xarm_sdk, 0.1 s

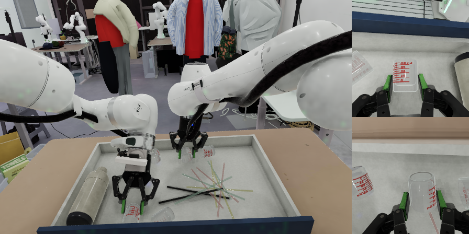R 622 -47 37, -2 14 -99, 13 -98 -14, 44. L 370 113 34, -72 11 -69, 2 99 13, 42. Camera -97 -48 556, 89 4 -45, 1 -100 -7
right.set_servo_cartesian([622.1, -46.6, 36.5, -171.9, 0.3, 7.4])
right.set_gripper_position(457)
left.set_servo_cartesian([370.1, 113.1, 34.1, 169.0, -45.4, -173.3])
left.set_gripper_position(435)

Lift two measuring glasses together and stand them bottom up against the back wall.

right.set_servo_cartesian([617.6, -49.4, 38.6, -172.9, -0.1, -1.6])
right.set_gripper_position(38)
left.set_servo_cartesian([370.2, 113.9, 66.5, 168.9, -45.3, -173.3])
left.set_gripper_position(17)
